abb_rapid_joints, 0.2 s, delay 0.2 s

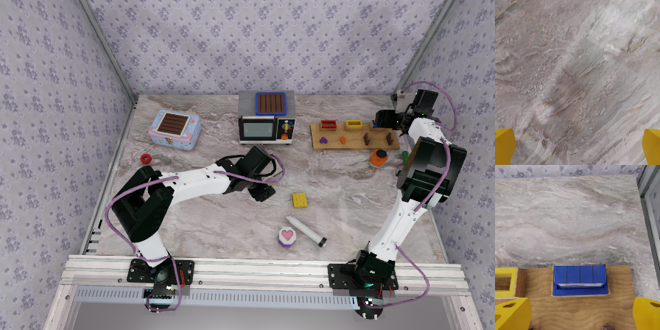R joints -22 120 91 -16 -17 -14, 535 -470 112, 73 1 -68, -1 -100 -3, 65. L joints -49 97 61 -19 -5 12, 288 -3 76, 43 -35 -83, -82 -54 -20, 80. Camera -167 13 906, 53 4 -85, 3 -100 -2
T_ROB_R: MoveAbsJ [-21.7,119.5,90.7,-16.3,-17.0,-13.6], vmax, fine, tool0;
T_ROB_R: g_MoveTo 65.3;
T_ROB_L: MoveAbsJ [-49.0,97.5,61.2,-19.3,-5.5,12.4], vmax, fine, tool0;
T_ROB_L: g_MoveTo 79.9;

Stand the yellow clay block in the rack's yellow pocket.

T_ROB_R: g_MoveTo 65.7;
T_ROB_L: MoveAbsJ [-53.9,107.9,78.0,-34.4,0.6,18.4], vmax, fine, tool0;
T_ROB_L: g_MoveTo 73.8;
